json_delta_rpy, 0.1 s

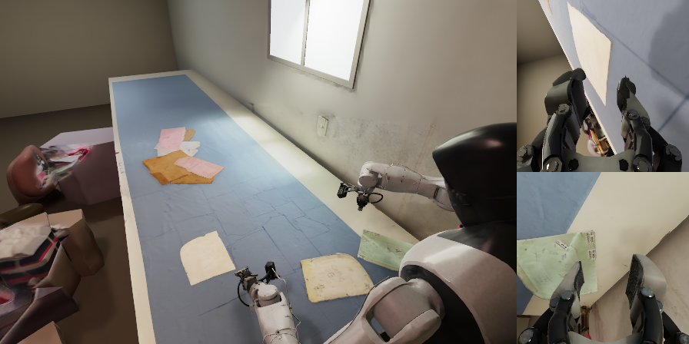R 572 -246 168, 17 -20 -96, 62 -74 26, 50. L 521 441 58, 89 9 -45, -45 -5 -89, 33. Camera -166 680 1077, 76 -35 -55, -42 -91 0

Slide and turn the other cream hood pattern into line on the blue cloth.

{"left": {"position": {"x": -3.3, "y": -4.6, "z": -1.2}, "rotation": {"roll": -0.1, "pitch": 0.2, "yaw": -0.4}, "grip": 0.28}}
